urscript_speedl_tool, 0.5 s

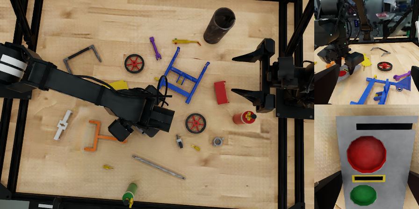R -65 736 58, -2 100 1, -68 -1 -73, 72. L 207 571 150, -100 6 8, 9 6 99, 80. Camera 756, 0 99 12, 100 0 0

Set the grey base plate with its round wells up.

speedl(in_tool([0.000, 0.000, 0.017, 0.00, 0.00, 0.00]), a=5) # right
rq_move(158) # right
speedl(in_tool([0.000, 0.000, 0.000, 0.00, 0.00, 0.00]), a=5) # left
rq_move(0) # left
